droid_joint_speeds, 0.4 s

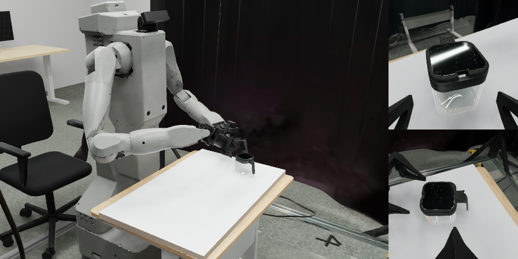R joints -30 -35 48 100 -27 -35 31, 570 43 166, 28 78 -55, 94 -34 1, 0. L joints -11 39 -19 -106 29 6 10, 524 181 75, 80 -54 -27, -56 -83 0, 89. Camera 1367 -1444 872, -53 77 -34, 82 57 0

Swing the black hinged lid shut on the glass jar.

[0.00, -0.12, 0.00, 0.02, -0.07, 0.07, 0.03, 1.00, -0.11, 0.09, 0.09, -0.13, 0.06, 0.02, -0.02, 0.00]
